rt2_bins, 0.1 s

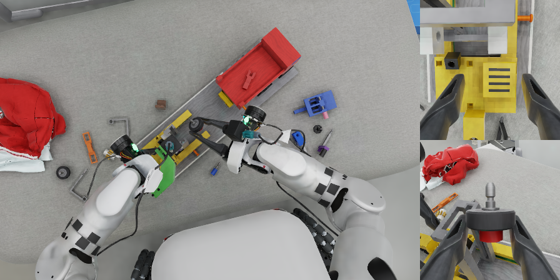R 310 -1 153, 59 78 -18, 77 -62 -16, 29. L 269 78 89, 24 -43 -87, -88 -48 -1, 41. Camera 204 9 1023, 9 -3 -100, -22 -97 1

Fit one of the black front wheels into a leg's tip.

0 128 128 128 128 128 128 255 131 121 128 128 128 128 0
